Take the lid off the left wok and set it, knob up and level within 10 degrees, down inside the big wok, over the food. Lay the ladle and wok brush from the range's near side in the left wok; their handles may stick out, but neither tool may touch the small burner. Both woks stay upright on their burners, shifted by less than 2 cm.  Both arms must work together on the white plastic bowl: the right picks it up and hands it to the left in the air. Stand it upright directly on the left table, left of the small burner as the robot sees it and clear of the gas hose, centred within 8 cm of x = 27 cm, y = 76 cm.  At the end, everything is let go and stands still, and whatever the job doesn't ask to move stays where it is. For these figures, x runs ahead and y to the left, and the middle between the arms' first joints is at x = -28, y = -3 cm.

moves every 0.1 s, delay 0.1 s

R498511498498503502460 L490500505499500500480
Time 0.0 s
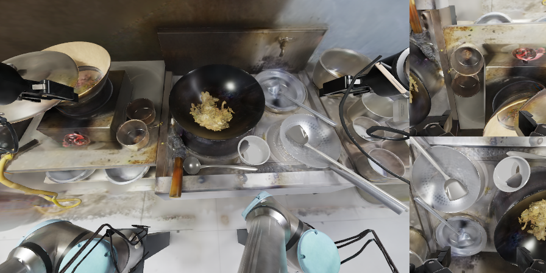C561 R590583330498587550400502494088 L409582322498587550400499498088

R495522495496506503460 L481500510499500500480
R491541491493512506460 L465499519498500500480
R487555487491516508490 L452499527497500500490
R483572484488522510462 L436498535496499500493
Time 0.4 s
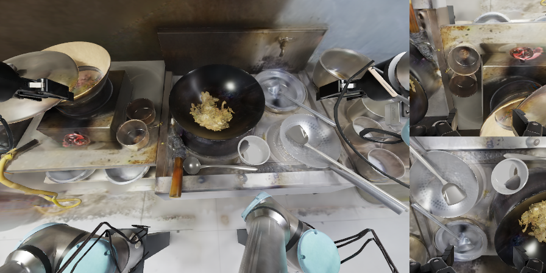C561 R589588329498588547400499499072 L405582324498587549400499498071

R481585481486525512478 L425498541495499500500
R479594479484528513493 L416498545495499499500
R477599477483529514494 L411499548495499499500
R477601477482530514500 L408499549495499499500
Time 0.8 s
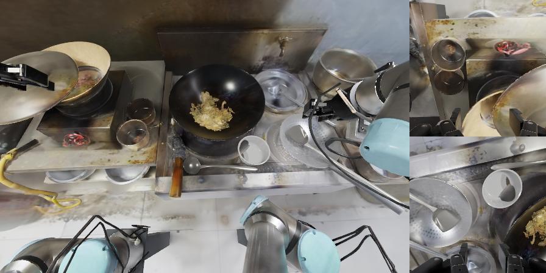C561 R585607325498593537402490519044 L388582333498589545400499498067

R476601476482530514500 L406499549495499500500
R478596478483528514500 L407499549495500500500
R479590479484526513500 L408500548494500500500
R481580481486523511500 L414500545494500500500
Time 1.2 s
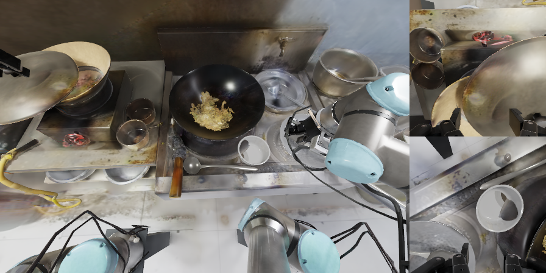C561 R580631319494597524412484544042 L366581345498591541400499497067

R483571483488521510500 L420500542495499499500
R486559486490517508500 L429500537495499499500
R488549488492515507500 L437500533496499499500
R491534492494510505500 L448500527497500500500
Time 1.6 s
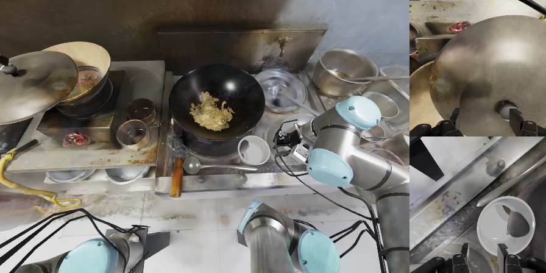C561 R576649315490598515423482561042 L347581355498593537400500497067

R494521495496506503500 L456500522
R496512497498503502500 L470501515
R498506499 L481501510
R499503500 L489501505
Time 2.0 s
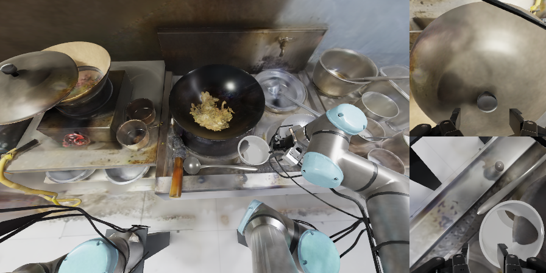C561 R574655314487598512427483566042 L336581360498594535400499497068

L495500503
L497500501
hold
hold
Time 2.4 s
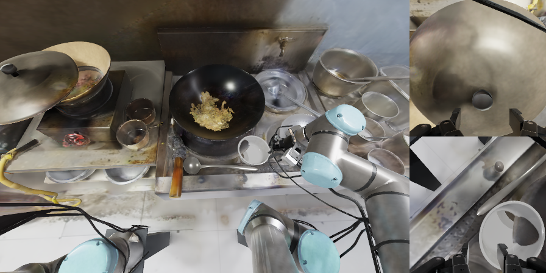C561 R574656314487598512428482567042 L334581361498594535400499497067

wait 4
R499510501 L501509503
R498521503 L501519507
R496536504 L501532511
R494548506 L502542515
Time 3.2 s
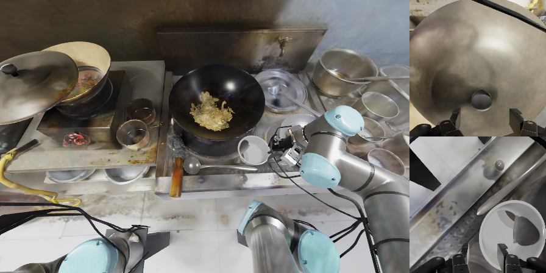C561 R574658314487598512428482567042 L333583362498594535400499497068

R493552506 L501545516
R493552506 L501545516
R493545505 L501539513
R494538504 L501533511
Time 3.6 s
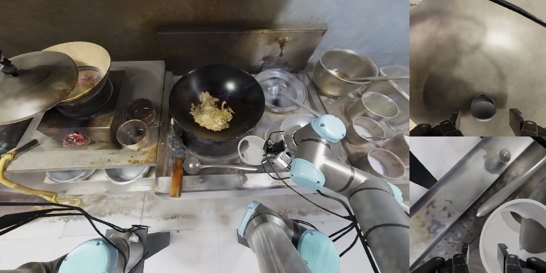C561 R572669316487598512428482567042 L334592365498594535400499497067

R496526503 L501523507
R497516501 L501515505
R498509500 L501508503
R499504500 L501505502
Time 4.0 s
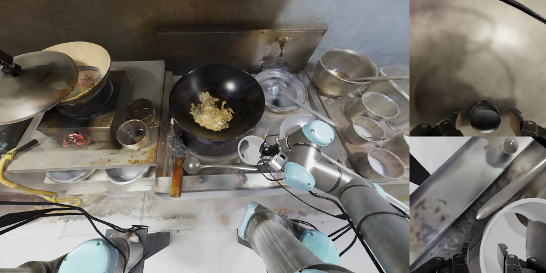C561 R571677317487598512428482567042 L334598367498594535400499497067

R499502500 L501502501
hold
hold
hold
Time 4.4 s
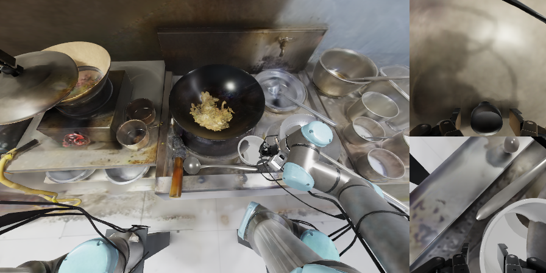C561 R571677317487598512428482567042 L334600368498594535400499497068

hold
R500500500500500500460 L500499499499500500460
R500501500500500500460 L500500499499500500460
R500501500500500500460 L500500500500500500460
R500502500
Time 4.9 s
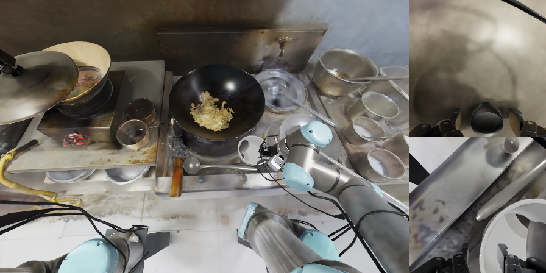C561 R571677317487598512427482567038 L334600368498594534400499497061

R500501500500500500466 L500501501500500500460
R500501500500500500482 L500501501500500500460
L500501501500500500460
L500501501500500500460
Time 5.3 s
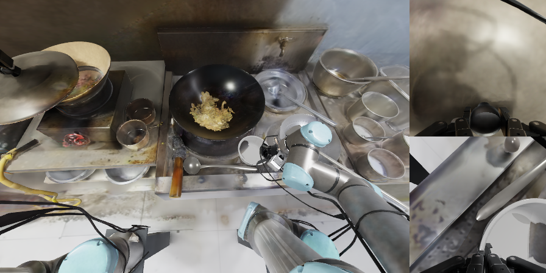C561 R571678317487598512427482567003 L334600368498594534400499497041

R500491500 L503489501
R501483499 L506477501
R506468492 L523465502
R512456487 L539456503501501500490
R520440481 L564462505501503500490
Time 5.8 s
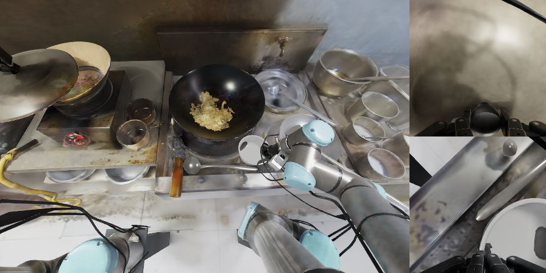C561 R571674316487598511427483567003 L336596368499594534400500497041

R527428478 L584471507501505500490
R531418486 L599482509501507500490
R533412496 L607491509501507500490
R532413505 L612495509501508500490
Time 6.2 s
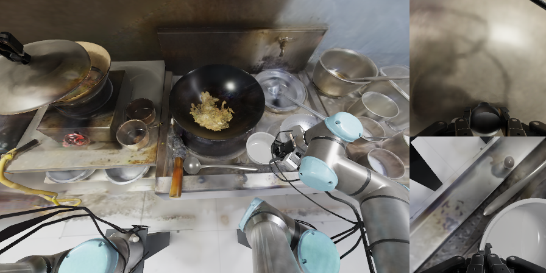C561 R577659312487598511427483567003 L354589371500594534400500500041

R531417512 L613496509501508500490
R527425514 L614497509501508500490
R525433515 L614497509501508500490
R520445513 L615497509502508500490
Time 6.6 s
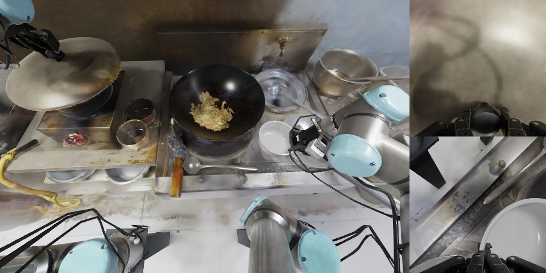C561 R585639314487598512427483567003 L381588374502594535400500507041

R517454512 L615498509502508500490
R512468509 L615498509502508500490
R508479506 L615498509501508500490
R505488503 L615498510501507500490
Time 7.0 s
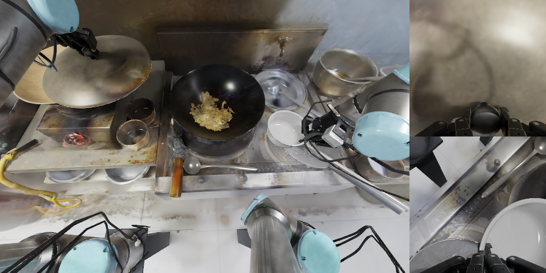C561 R589628317487598512427483567003 L409588377505593536401500514041

R502493502 L615498510501507500490
R501496501 L615500509501507500490
R501498500 L615503509501508500490
L614510507502508499490
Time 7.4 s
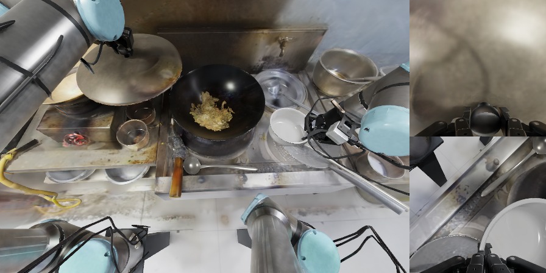C561 R590625318487598512427482567003 L437588380507593536402500520041

L613516506502508499490
L612525503502508499490
L610532502501508500490
L608539500501508500490
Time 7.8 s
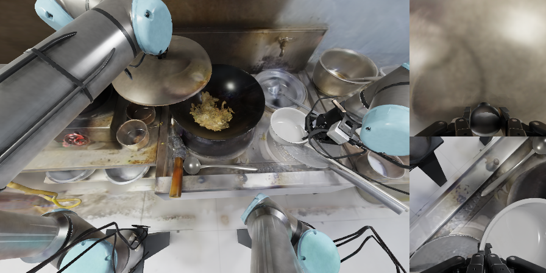C561 R590625318487598512428482567003 L464592382510593536404500526041

L606545498501508500490
L605548497501508500490
L604551497501508500490
L594558497501507500490
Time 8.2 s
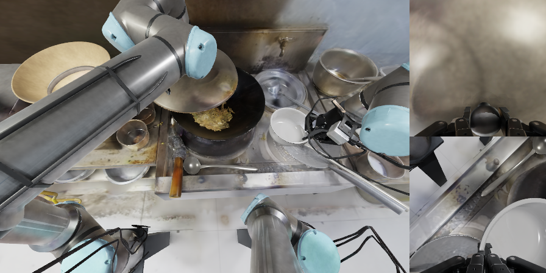C561 R590625318487598512427482567003 L490602383512592536406500533040

L585565497501506500490
L564570497501504500490
L546573497
L528569498
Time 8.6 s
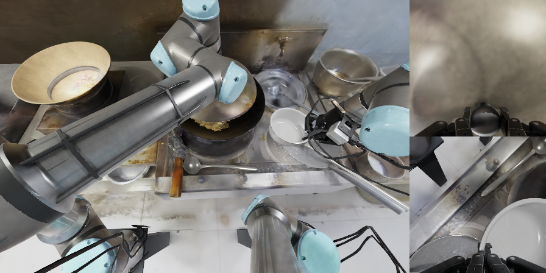C561 R590625317487598512427482567003 L511617382514592536407499538040

L515563499
L507551499
L503541500
L501527500
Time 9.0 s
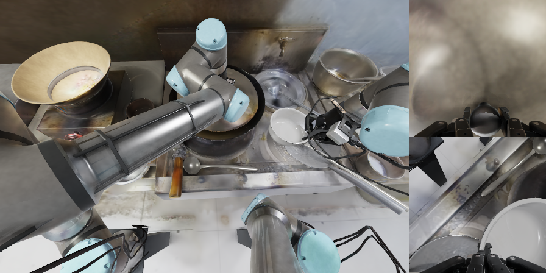C561 R590625317487598512428482567003 L516632382514592536408499539040

L500517500
L499509500
L499504500
hold
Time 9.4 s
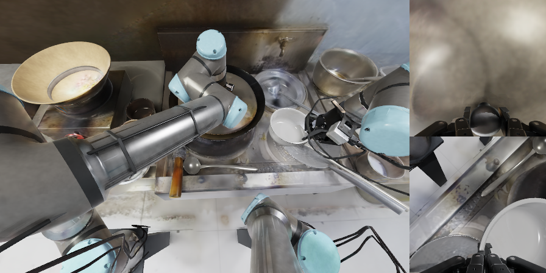C561 R590625317487598512427482567003 L516638382514592536408499539040

hold
hold
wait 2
L500499500500500500519
L500498499500500500519
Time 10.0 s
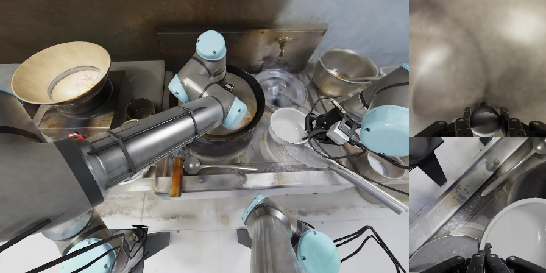C561 R590625318487598512427482567003 L516638382514592536408499539040

L498488495500500500519
L496478491500500500519
L493461480500501500517
L491448470
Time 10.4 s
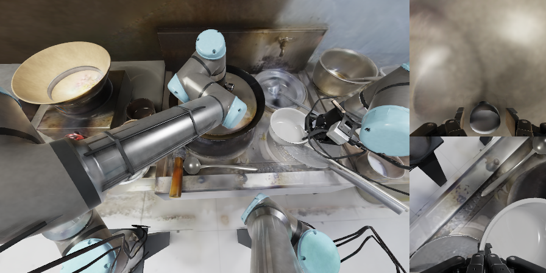C561 R590625318487598512427482567003 L516636381514592536408499539059

L488451447500510502500
L486458427499518504500
L484473410499526507500
L484484399499531508500
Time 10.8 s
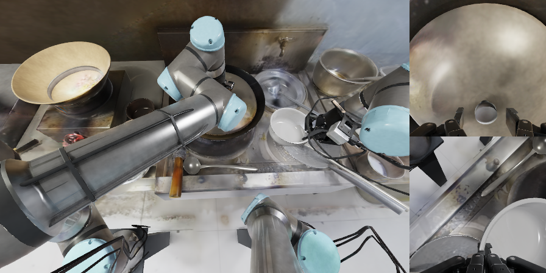C561 R590625318487598512427482567003 L513625370515592535411498545059

L484492393499534509500
L484497390499536509500
L484500389499537509500
L483501388499537509500
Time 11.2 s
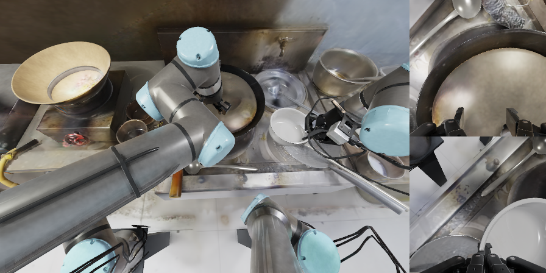C561 R590625318487598512427482567003 L510622346517594530426492567059

L485512391499537509500
L486523394499537509500
L492547414499537510500
L497567434499536510500
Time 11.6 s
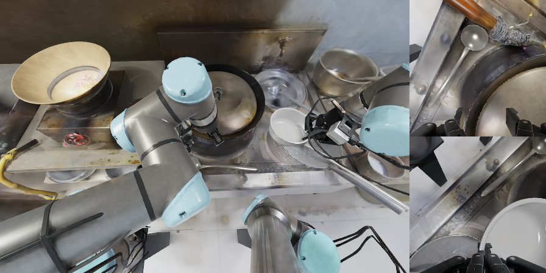C561 R590625318487598512427482567003 L507623322518595524448489584059

L502580460499534509500
L506585479499532508500
L507580492499529507500
L507574499499526506500
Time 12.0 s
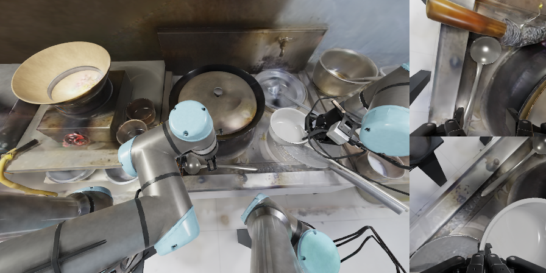C561 R590625318487598512427482567003 L508642308517597518479486597059

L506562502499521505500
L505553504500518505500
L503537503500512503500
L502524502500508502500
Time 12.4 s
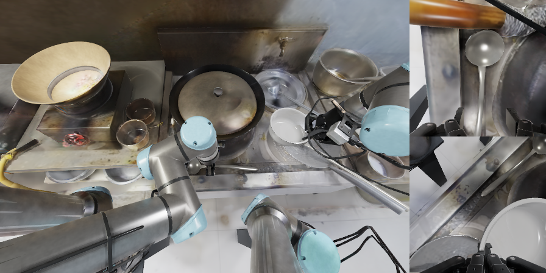C561 R590625318487598512427482567003 L509657308515598514498486599059

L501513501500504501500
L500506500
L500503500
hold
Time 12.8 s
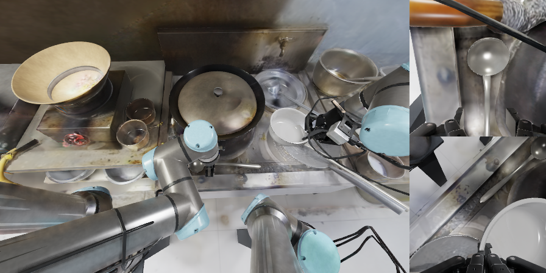C561 R590625318487598512427482567003 L510662309515598514503486599059

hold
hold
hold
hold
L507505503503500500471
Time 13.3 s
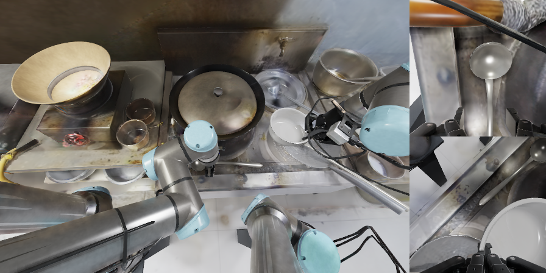C561 R590625318487598512427482567003 L510662309515598513503486599059

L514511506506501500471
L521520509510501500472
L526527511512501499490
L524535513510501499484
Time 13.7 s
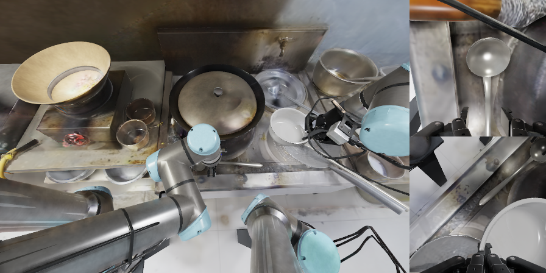C561 R590625318487598512427482567003 L512665310515597517504482598039

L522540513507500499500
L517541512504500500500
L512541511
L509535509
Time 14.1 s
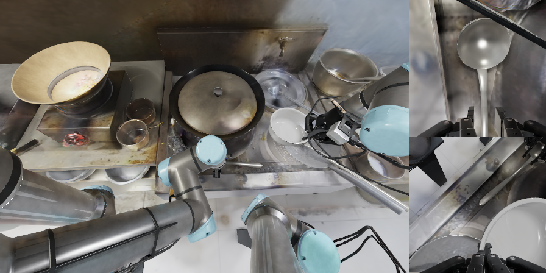C561 R590625318487598512427482567003 L518673313515596524504475597031

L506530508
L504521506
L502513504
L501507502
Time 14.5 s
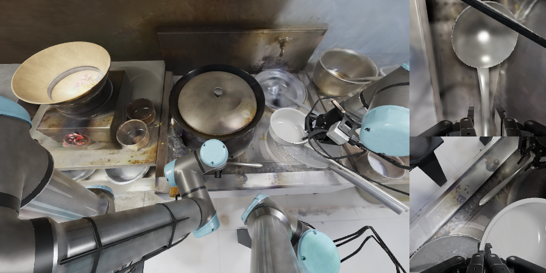C561 R590625318487598512427482567003 L519681315515596524504475597031

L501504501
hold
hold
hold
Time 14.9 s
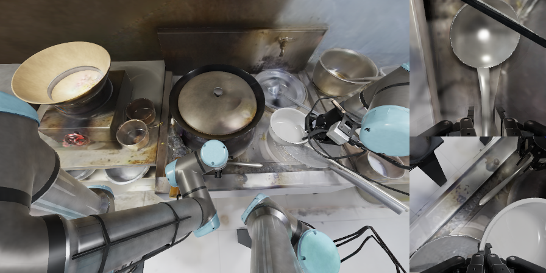C561 R590625318487598512427482567003 L520682315515596524504475597031

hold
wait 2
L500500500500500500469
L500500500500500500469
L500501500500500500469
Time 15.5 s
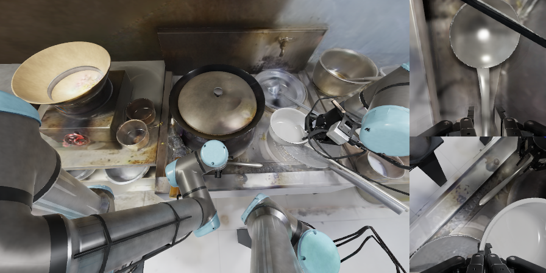C561 R590625318487598512427482567003 L520682315515596524504475597031

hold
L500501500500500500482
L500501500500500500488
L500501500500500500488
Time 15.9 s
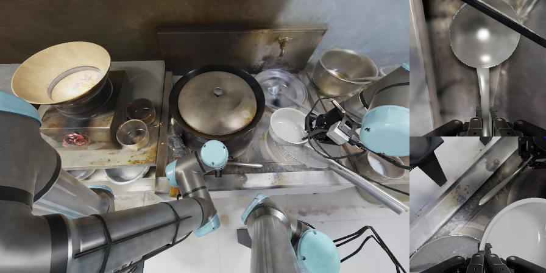C561 R590625318487598512427482567003 L520683315515596525504475597012

L499501500500500500488
L497490497
L495478494
L492458488
L491440484
L489422479
L487409476
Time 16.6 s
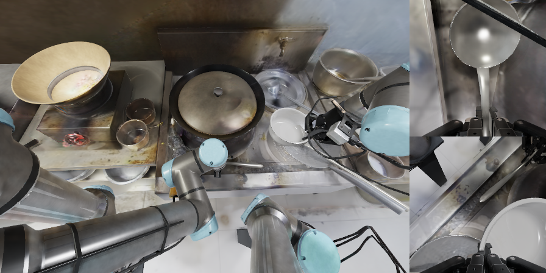C561 R590625318487598512427482567003 L518675313515596524504475597012

L481401478
L475396481
L462399495501499498490
L452403507501497496490
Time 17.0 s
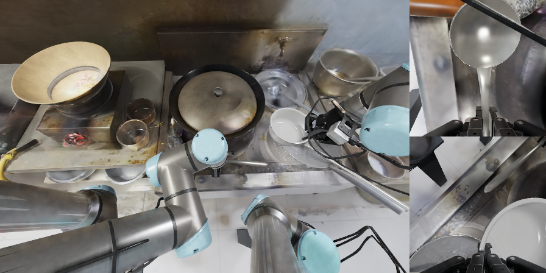C561 R590625318487598512427482567003 L514652308515596524504475597012

L440416524502495494490
L431427537502494493490
L425438548502493492490
L421446555503492492490
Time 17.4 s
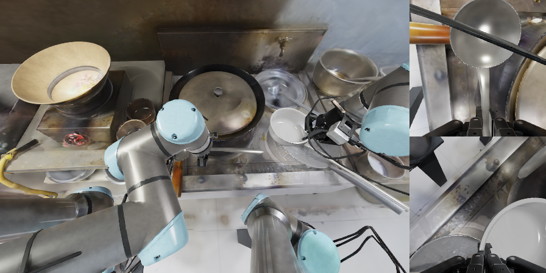C561 R590625318487598512427482567003 L501632312517595526500474596012

L419450559503492491490
L418453562503491491490
L417454563503491491490
L418454564503491491490
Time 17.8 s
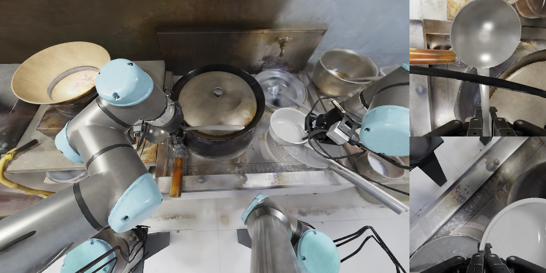C561 R590625318487598512427482567003 L482620326522593529492472596012

L417455564503491491490
L417455564504491491490
L417455564504491491490
L417455564504492491490
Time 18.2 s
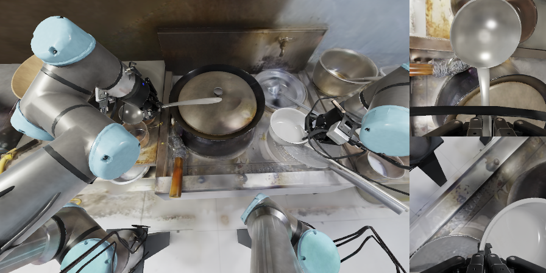C561 R590625318487598512427482567003 L462610341526591533482471594012

L417455564504492491490
L417455564503492491490
L416455564503491491490
L416456564503491491490
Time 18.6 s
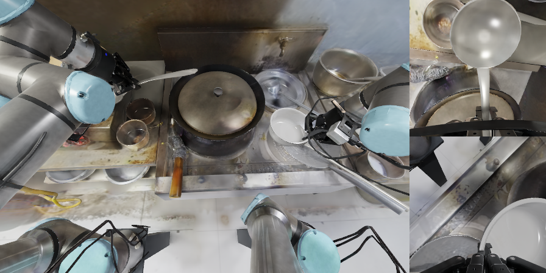C561 R590625318487598512427482567003 L442599356530588537474470592012

L416457564503491491490
L416458564503491491490
L414466566503491491490
L413473567503491491490
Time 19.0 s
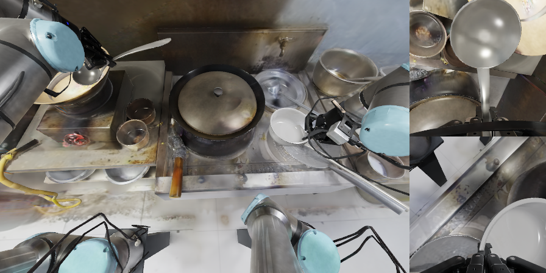C561 R590625318487598512427482567003 L422589372534584542465470589012

L413490567503491491490
L414504568503492492490
L417523566503492492490
L420537564504492492490
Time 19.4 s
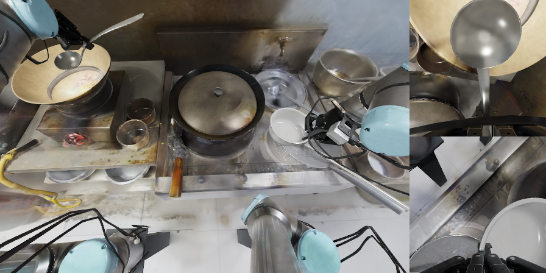C561 R590625318487598512427482567003 L401586388537581546456472585012

L430551556503492492490
L439562549503492492490
L454567537502494494490
L467570526502496496490
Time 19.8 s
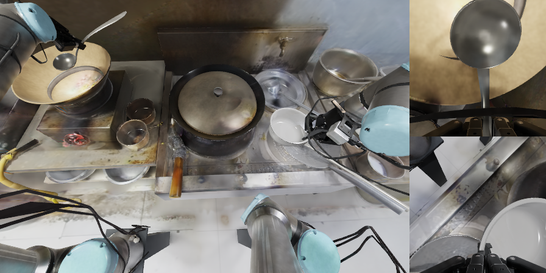C561 R590625318487598512427482567003 L384598402539577550449473581012

L479565516501498498490
L488560508
L494548504
L497539501
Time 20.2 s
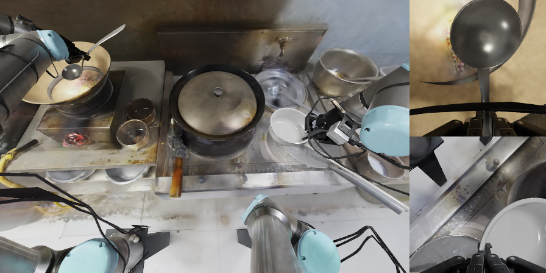C561 R590625318487598512427482567003 L378614407539576552446473580012

L498526500
L499516500
L499508500
L499503500
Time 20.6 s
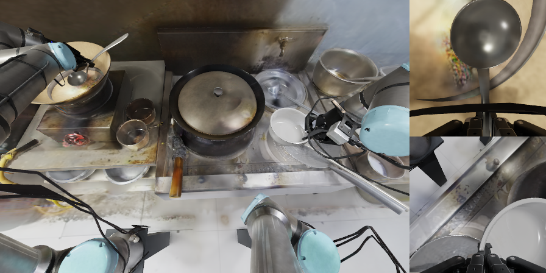C561 R590625318487598512427482567003 L377621407539576552446473580012

hold
hold
hold
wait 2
L500498500500500500540
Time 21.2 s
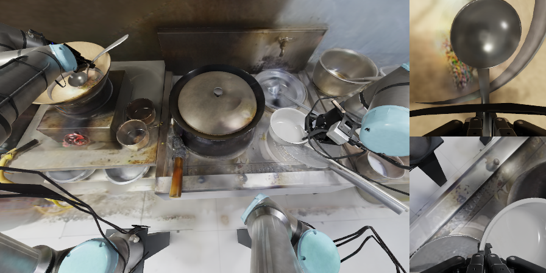C561 R590625318487598512427482567003 L377622407539576552446473580012

L500497499500500500540
L497487496500500500540
L494477492500500500540
L488459485501500500538
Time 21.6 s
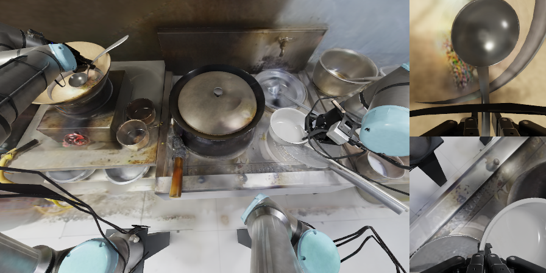C561 R590625318487598512427482567003 L377622407540576552446473580022

L483444479501500500523
L485430468500500500509
L488421458500500500509
L510433445497494501500
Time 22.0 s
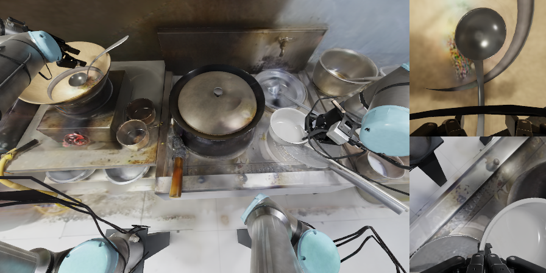C561 R590625318487598512427482567003 L374609402540576552446473580059

L531448435495488502500
L552470430492482503500
L567490427490479504500
L575501427490477504500
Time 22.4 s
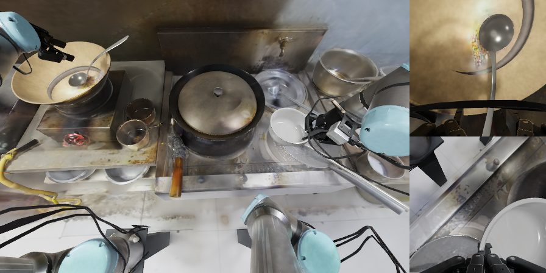C561 R590625318487598512427482567003 L380595387534578552440475576060

L579508427490476504500
L581512427490476504500
L582515427490476505500
L582518427490476505500
